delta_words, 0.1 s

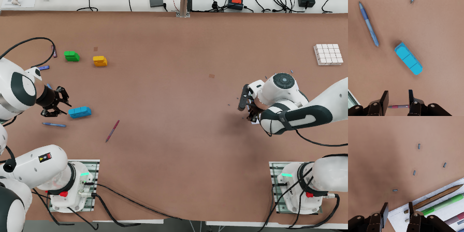R 389 992 341, 1 100 -1, 33 0 95, 37. L -474 863 323, 18 98 -2, 42 -6 90, 36. Camera 1038, 0 95 32, 100 0 0

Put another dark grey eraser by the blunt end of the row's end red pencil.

R left 15 down 17 near 4 ccw 9 open 1 L left 49 up 2 near 13 ccw 6 tipleft 8 open 1
